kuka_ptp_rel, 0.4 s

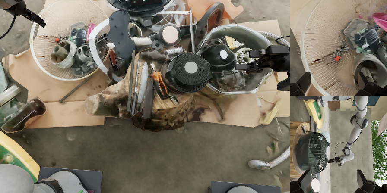R joints -1 48 -29 -109 73 60 107, 469 -271 141, -9 100 1, 1 -1 100, 88. L joints -115 -72 122 -85 67 130 18, 695 569 -1, 20 -3 -98, -44 -90 -6, 88. Camera 171 8 710, 27 5 -96, 7 -100 -3

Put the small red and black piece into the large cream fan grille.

END
